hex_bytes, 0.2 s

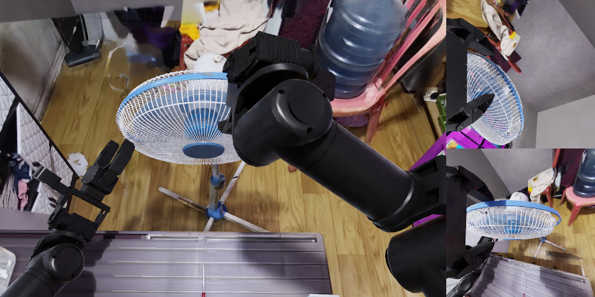R 9 507 451, -33 83 45, -8 45 -89, 94. L -224 688 490, 42 -21 88, 58 -69 -43, 94. Camera 902, 1 83 56, 100 -2 0

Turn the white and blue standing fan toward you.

8027D07CC80E8127F90147E58107D27FC7FB804000
